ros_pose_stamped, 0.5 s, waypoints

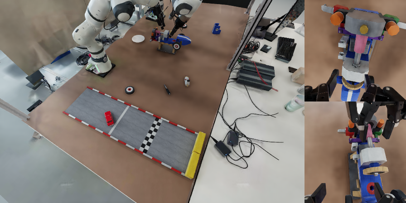R 430 -54 211, -48 10 -87, -2 99 12, 88. L 321 -1 217, 45 2 -89, -25 96 -10, 55. Camera 846 -1128 869, -28 48 -83, 87 49 -2
right_pose: {position: {x: 0.4296, y: -0.0543, z: 0.2109}, orientation: {x: 0.024, y: -0.968, z: -0.057, w: 0.245}}
right_gripper: {position: 0.0880}
left_pose: {position: {x: 0.3208, y: -0.0014, z: 0.2173}, orientation: {x: -0.135, y: 0.963, z: -0.020, w: 0.231}}
left_gripper: {position: 0.0553}

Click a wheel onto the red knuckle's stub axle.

right_pose: {position: {x: 0.4114, y: -0.1405, z: 0.2085}, orientation: {x: -0.104, y: -0.973, z: -0.027, w: 0.205}}
right_gripper: {position: 0.0878}
left_pose: {position: {x: 0.2978, y: 0.0167, z: 0.2288}, orientation: {x: -0.259, y: 0.950, z: -0.019, w: 0.174}}
left_gripper: {position: 0.0559}
